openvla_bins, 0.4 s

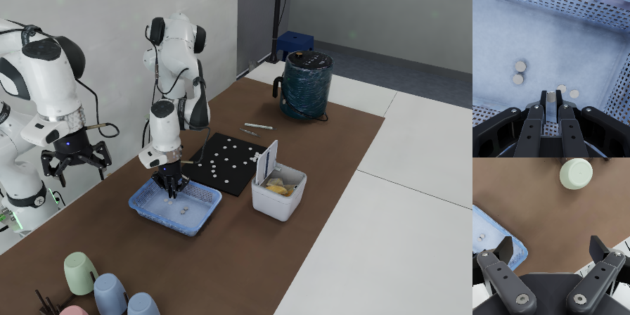R -383 61 923, -2 79 62, -95 17 -25, 88. L -220 127 1275, -2 79 62, -98 -14 16, 13. Camera 943, 1 -79 -62

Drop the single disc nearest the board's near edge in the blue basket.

128 128 128 128 128 128 255 128 128 128 128 128 128 0
